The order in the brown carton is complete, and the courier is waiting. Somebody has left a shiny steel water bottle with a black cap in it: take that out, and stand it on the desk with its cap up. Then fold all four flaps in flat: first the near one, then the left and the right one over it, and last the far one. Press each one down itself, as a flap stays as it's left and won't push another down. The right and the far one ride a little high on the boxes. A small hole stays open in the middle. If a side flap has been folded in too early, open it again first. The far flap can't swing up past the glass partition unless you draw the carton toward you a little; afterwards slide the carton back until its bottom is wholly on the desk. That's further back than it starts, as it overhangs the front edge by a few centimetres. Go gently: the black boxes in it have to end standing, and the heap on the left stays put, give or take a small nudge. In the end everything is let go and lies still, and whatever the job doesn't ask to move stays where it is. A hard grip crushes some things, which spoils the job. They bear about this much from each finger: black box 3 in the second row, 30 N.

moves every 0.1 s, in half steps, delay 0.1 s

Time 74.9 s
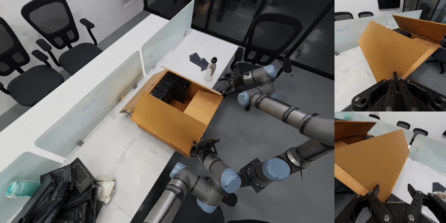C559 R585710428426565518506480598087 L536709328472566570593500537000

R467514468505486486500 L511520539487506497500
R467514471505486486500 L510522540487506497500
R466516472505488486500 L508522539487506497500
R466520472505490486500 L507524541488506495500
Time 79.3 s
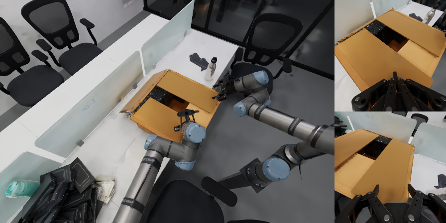C559 R574713417436573523518486597087 L520712356493587550598498518000

L253520611510500498500
L305516582508500499500
L240516593511500502500
L296514568509500502500
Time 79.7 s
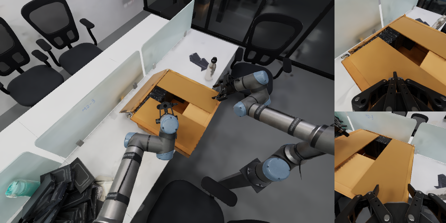C559 R574713417436574523518486597087 L494714369494585553598496518000

L235512571513500503500
L296510550510500504500
L247510549513500506500
L226508539515500508500
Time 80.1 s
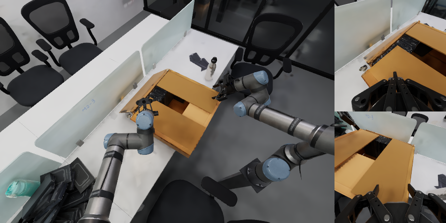C559 R574713417436574522518486597087 L466715377492582557598497518000

L278508528510500506500
L286508517512500508500
L333506508508500507500
L384506502506500505500
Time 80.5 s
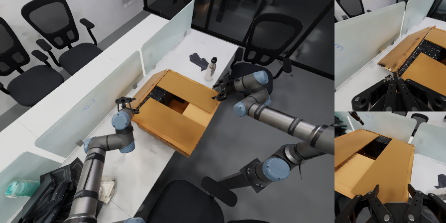C559 R574713417436574522518486597087 L437715381490578562598499518000

L428506500
L462508501
L482508500
L492508501
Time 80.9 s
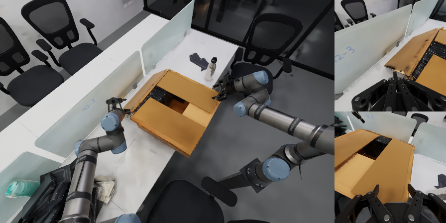C559 R574713417436574523518486597087 L427715382488576563598500518000

L497508500
L498506499
L500504500
hold
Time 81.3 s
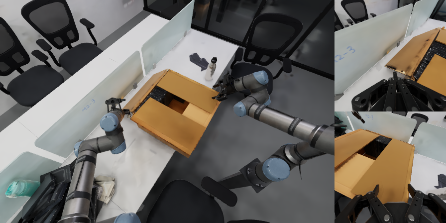C559 R574713417436574523518486597087 L425715382488576563598500518000

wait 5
L500510503504510498500
L499520504507518498500
L498532506510528498500
L496536505510526498500
